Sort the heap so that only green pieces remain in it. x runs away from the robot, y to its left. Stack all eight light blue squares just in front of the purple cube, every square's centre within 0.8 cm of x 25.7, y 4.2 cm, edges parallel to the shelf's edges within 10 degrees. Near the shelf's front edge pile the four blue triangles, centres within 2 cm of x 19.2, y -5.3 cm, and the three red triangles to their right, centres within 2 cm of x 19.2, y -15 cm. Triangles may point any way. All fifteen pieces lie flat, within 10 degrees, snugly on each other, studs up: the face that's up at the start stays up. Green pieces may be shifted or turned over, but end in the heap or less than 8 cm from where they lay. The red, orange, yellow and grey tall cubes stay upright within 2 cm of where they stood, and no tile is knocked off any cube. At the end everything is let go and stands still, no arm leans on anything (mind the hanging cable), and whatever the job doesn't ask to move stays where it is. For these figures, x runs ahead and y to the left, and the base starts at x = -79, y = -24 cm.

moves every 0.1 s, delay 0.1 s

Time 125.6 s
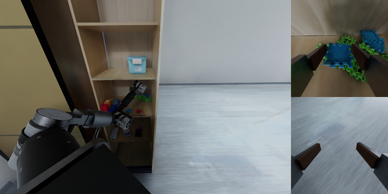C529 R695701280549567556575500434074e606664171 L476633510497572570600503501049e444617390 E540529

L497500494
hold
hold
hold
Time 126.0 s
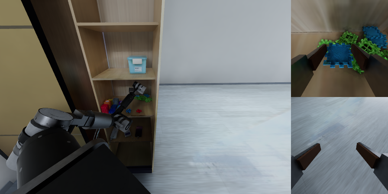C529 R695701279549567556575500434074e606664171 L475633507497572570600503501049e443621388 E540529

L497500494
L495500488
L489501474
L483501463501500499490
L481503458
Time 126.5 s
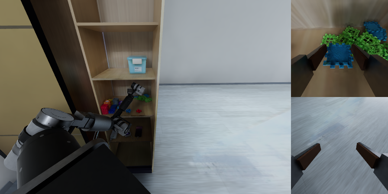C529 R695701279549567556575500434074e606664171 L471633498498571570600502501049e441627384 E540529

L480503455501499499490
L480503454
L480504454
L480503454501499499490
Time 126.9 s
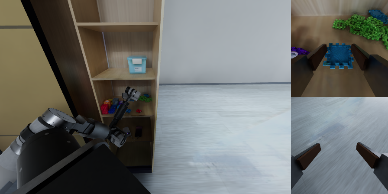C529 R695701279549567556575500434074e606664171 L462634479498571571600501502049e436641373 E540529

L480503455
L470503469506501500490
L460502483511502500490
L458503491511502501490e493525455
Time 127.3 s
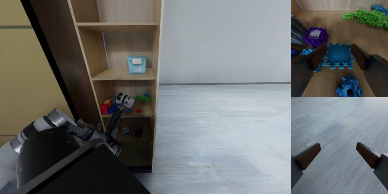C529 R695701279549567556575500434074e606664171 L450634463499565576600500502049e432651359 E540529

L461503497511503501490e601503436
L474504498507501499490
L486506496504500498490e583475474
L495505498
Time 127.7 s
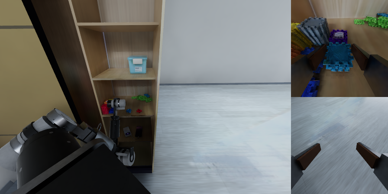C529 R695701279550567556575500434074e606664171 L436635462501554584600501498049e453653341 E540529

L500507499
L500506500
L500504500
L500502500e491505498
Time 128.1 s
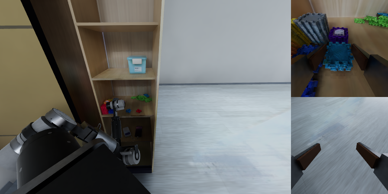C529 R695701279549567556575500434074e606664171 L435637462501553585600500498049e460651338 E540529

Le491505499
hold
hold
hold
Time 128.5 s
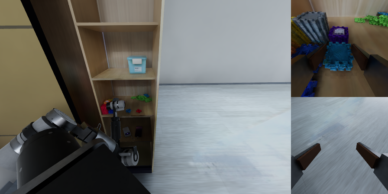C529 R695701279549567556575500434074e606664171 L435638462501553585600500499049e458652338 E540529

L500500500500500500514
L500500500500500500507
hold
hold
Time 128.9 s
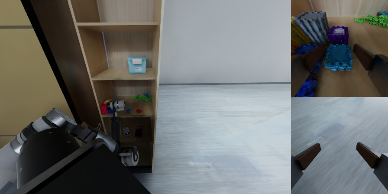C529 R695701279549567556575500434074e606664171 L435638462501553585600500499057e458652338 E540529

hold
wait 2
L500495500
L500491500
L501491500
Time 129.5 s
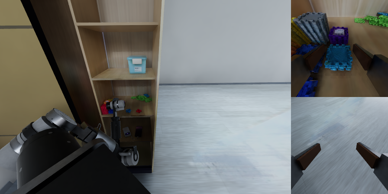C529 R695701279549567556575500434074e606664171 L435637462501553585600500499056e459651338 E540529

L502492500
L520493500494499500500
L538495500487497500500
L548495505487497499500
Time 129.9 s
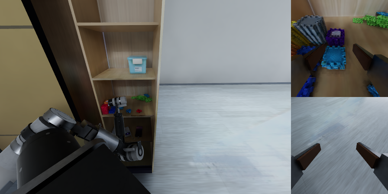C529 R695701280549567556575500434074e606664171 L440634461500559581600500500056e467645342 E540529

L550495510488498499500e514478523
L542496525494501499500e494490527
L531495539501503499500
L530497540501504498500
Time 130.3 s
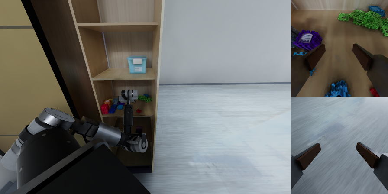C529 R695701279549567556575500434074e606664171 L460633470500569573600499501056e472636352 E540529

L530497540501504498500e487491527
L530497541502503498500e484491528
L529497542502503499500
L529497541501504499500
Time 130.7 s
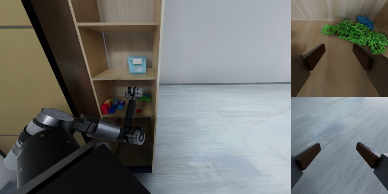C529 R695701279549567556575500434074e606664171 L474632488506567574600495496056e468631363 E540529

L529496541501504498500
L529496541502503498504
L530496541502503498500
L530498541501503498500
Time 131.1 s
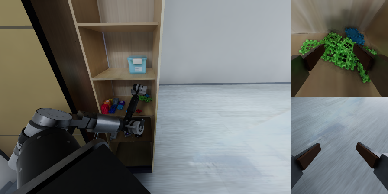C529 R695701279549567556575500434074e606664171 L487632506512565575599493490058e466621375 E540529

L529499540501503498500
L523503533501503499500e488470526
L517508526501502499500e487474522
L510507516
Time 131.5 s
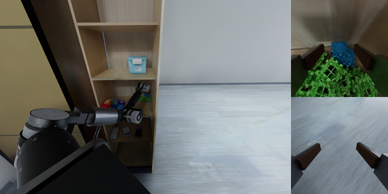C529 R695701279549567556575500434074e606664171 L499633522518563576598490485059e463608386 E540529

L505504507
L502502503
hold
hold
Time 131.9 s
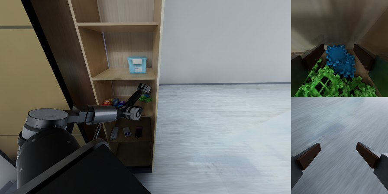C529 R695701279549567556575500434074e606664171 L501635525518563576598490485059e462603389 E540529

hold
L499502502500501501500
L499505503500502502500
L499506502500501502500
L499507501500500502500
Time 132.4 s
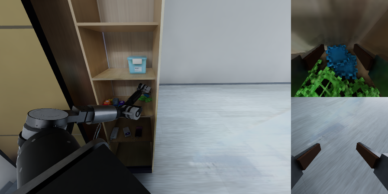C529 R695701279549567556575500434074e606664171 L501637526518563575598492484059e461603389 E540529

L499506500
L500504500
L500504500e494504502
L500503500e493505502
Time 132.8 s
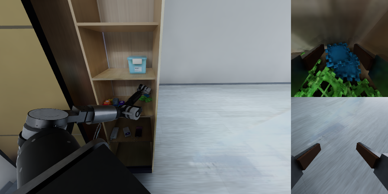C529 R695701279549567556575500434074e606664171 L501639526517563576598493484059e461603390 E540529

L499502500
L499501500
L500501500500500500471
L500501500500500500471
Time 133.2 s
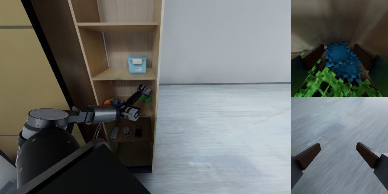C529 R695701279549567556575500434074e606664171 L501640526517563576598493484049e459604390 E540529

L500500500500500500482
L500500500500500500482
L500500500500500500482
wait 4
L500497500
L500494500
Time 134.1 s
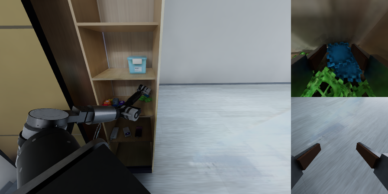C529 R695701279549567556575500434074e606664171 L501640526517563576598493484049e459604390 E540529

L500492500
L500492500
L495490493
L490487486499499500490
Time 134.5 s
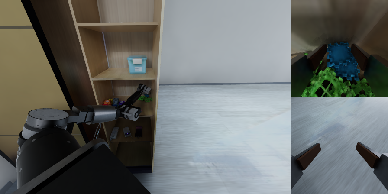C529 R695701279549567556575500434074e606664171 L500637525517563576598493484049e459605390 E540529

L485491478498498501490
L481493472499498501490e495531485
L482497473499498500490e493529486
L482500475498498501490
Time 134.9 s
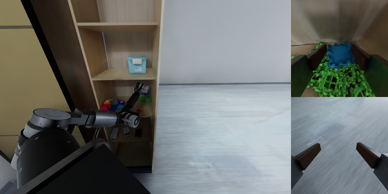C529 R695701279549567556575500434074e606664171 L493633515514565574599493487049e459615385 E540529

L489501484
L494501491
L497500496
hold
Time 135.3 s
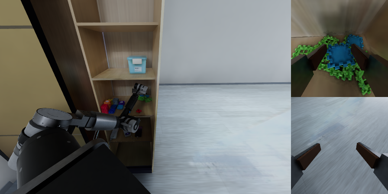C529 R695701279549567556575500434074e606664171 L489633509513566574599494488049e458621381 E540529

hold
hold
L496500495
L492500490499499500490
L484500478499497501490
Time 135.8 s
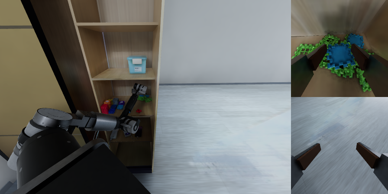C529 R695701279549567556575500434074e606664171 L487633507512567574599494489049e458623379 E540529

L477499468499497502490
L474500463499497502490
L473500462499497501490
L473500461498497501490
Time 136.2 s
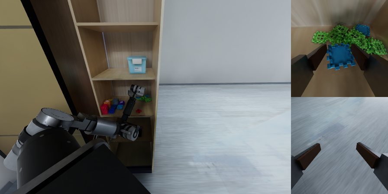C529 R695701279549567556575500434074e606664171 L477632493507568573600496494049e457631372 E540529

L472500461498496502490
L471500461499496501490
L471500461499497501490
L472500461499497502490
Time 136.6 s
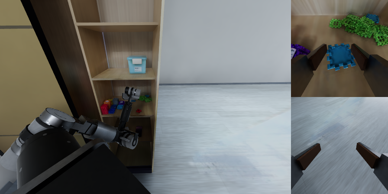C529 R695701279549567556575500434074e606664171 L464632475502570571600498499049e456639363 E540529

L472499461499496501490
L465500475499504501490
L459501490499513501490
L457500497500514500490
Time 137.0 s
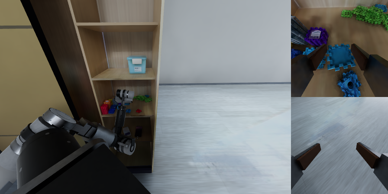C529 R695701279549567556575500434074e606664171 L450633462503572570600500495048e451645358 E540529

L462500501501514500490
L473500501500509500490
L483500501500505500490
L493503501e504499499
